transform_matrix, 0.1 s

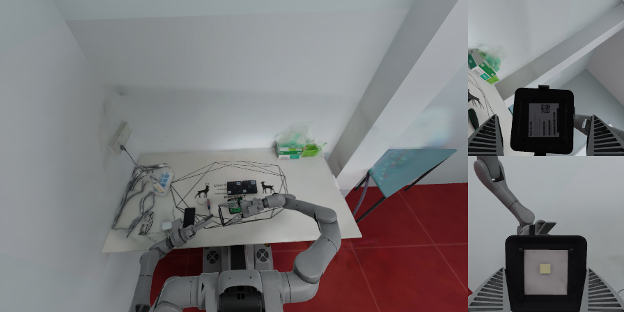R 383 80 215, -19 97 -11, 75 22 62, 105. L 369 144 215, 41 -88 23, -59 -7 81, 119. Camera -86 7 1258, 66 -1 -75, -3 -100 -2
right matrix: -0.632 0.751 -0.193 0.383 -0.035 0.221 0.975 0.080 0.774 0.623 -0.113 0.215; gripper: 0.105
left matrix: 0.695 -0.589 0.413 0.369 0.468 -0.066 -0.881 0.144 0.546 0.806 0.230 0.215; gripper: 0.119

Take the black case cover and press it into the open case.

right matrix: -0.610 0.767 -0.199 0.383 -0.063 0.204 0.977 0.082 0.790 0.608 -0.076 0.218; gripper: 0.090
left matrix: 0.681 -0.613 0.400 0.373 0.462 -0.064 -0.885 0.144 0.568 0.788 0.239 0.218; gripper: 0.120
